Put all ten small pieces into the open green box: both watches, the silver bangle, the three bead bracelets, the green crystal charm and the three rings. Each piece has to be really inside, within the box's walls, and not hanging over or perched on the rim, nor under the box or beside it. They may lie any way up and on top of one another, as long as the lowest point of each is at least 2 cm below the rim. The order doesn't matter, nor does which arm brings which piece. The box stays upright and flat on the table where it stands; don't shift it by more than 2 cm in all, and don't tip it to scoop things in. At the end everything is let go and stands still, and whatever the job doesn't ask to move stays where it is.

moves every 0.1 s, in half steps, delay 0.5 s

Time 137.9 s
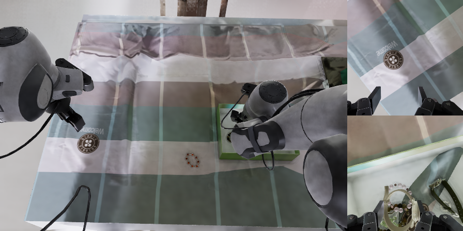C561 R570731365507597522596499470055e571584274 L424681341500600500580500440063e425571228

R501512522502498500515
R500510516500498500515
R497506509500498500515
R496502503500500500510
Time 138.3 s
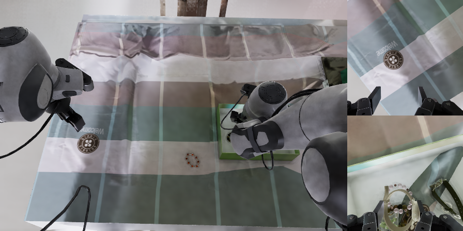C561 R570732365507597522596499471055e571585276 L424681341500600500580500440063e425571228

hold
R499498496
R499496496
R499496496
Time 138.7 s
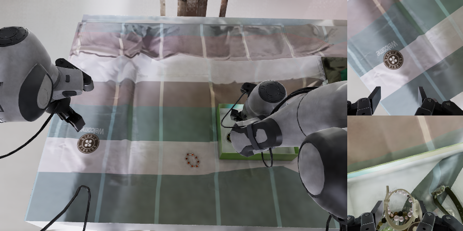C561 R571734368507597523596500472065e571586278 L424681341500600500580500440063e425571228

R499496496
R499496496
R499496496
R499496496
